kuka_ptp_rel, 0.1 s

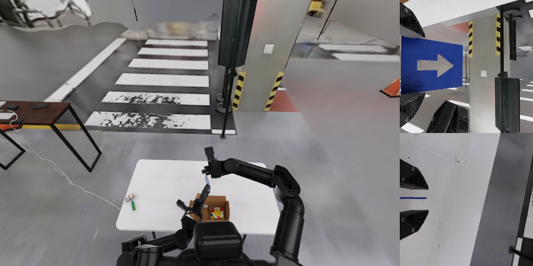R joints -109 -26 102 -93 -153 31 -61, 538 8 342, 46 13 -88, 27 -96 0, 35. L joints -19 38 -71 -121 116 -46 -1, 464 -2 254, 89 -45 0, 0 0 100, 83. Camera -52 58 1299, 70 1 -71, 3 -100 2

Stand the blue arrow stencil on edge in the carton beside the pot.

R: PTP_REL {A1 0.55, A2 0.14, A3 0.25, A4 -0.06, A5 0.57, A6 -0.52, A7 0.24}
R: GRIP(30.7)
L: GRIP(71.9)
